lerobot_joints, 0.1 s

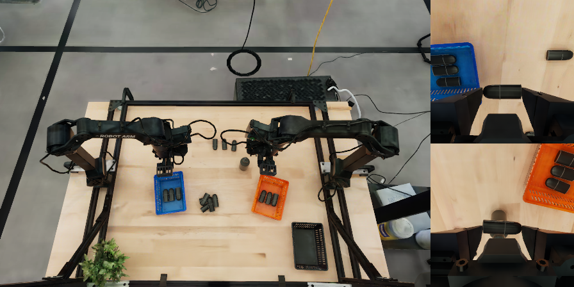R joints -12 89 66 -56 -4 -8, 58 -159 125, -2 19 -98, -100 6 3, 51. L joints 15 92 65 -63 -1 8, 60 194 101, 1 1 -100, 100 9 1, 51. Camera -292 8 1031, 41 0 -91, 0 -100 0
{"right_j1.pos": -12.2, "right_j2.pos": 88.7, "right_j3.pos": 65.9, "right_j4.pos": -56.0, "right_j5.pos": -3.5, "right_j6.pos": -8.3, "right_grip.pos": 64, "left_j1.pos": 15.3, "left_j2.pos": 92.5, "left_j3.pos": 65.2, "left_j4.pos": -63.1, "left_j5.pos": -0.8, "left_j6.pos": 8.4, "left_grip.pos": 64}

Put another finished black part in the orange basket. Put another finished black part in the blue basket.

{"right_j1.pos": -5.6, "right_j2.pos": 86.8, "right_j3.pos": 62.5, "right_j4.pos": -56.1, "right_j5.pos": -2.1, "right_j6.pos": 2.1, "right_grip.pos": 14, "left_j1.pos": 9.2, "left_j2.pos": 91.5, "left_j3.pos": 64.4, "left_j4.pos": -63.8, "left_j5.pos": -0.5, "left_j6.pos": 1.3, "left_grip.pos": 13}
